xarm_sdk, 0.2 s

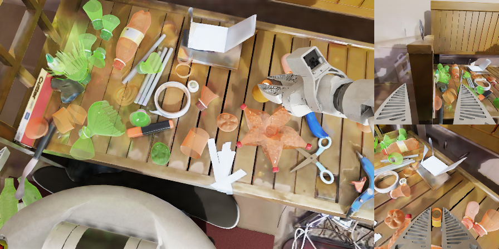R 652 -274 64, 37 44 -82, 77 -64 0, 23. L 341 264 206, 94 1 -35, 1 -100 0, 119. Camera 293 -155 809, 28 6 -96, 22 -98 0
right.set_servo_cartesian([652.5, -273.8, 64.2, 179.7, -35.3, 50.5])
right.set_gripper_position(165)
left.set_servo_cartesian([341.2, 264.4, 205.6, 179.9, -69.5, 0.7])
left.set_gripper_position(841)

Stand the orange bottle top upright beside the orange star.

right.set_servo_cartesian([651.5, -272.5, 62.0, 179.8, -35.2, 50.7])
right.set_gripper_position(137)
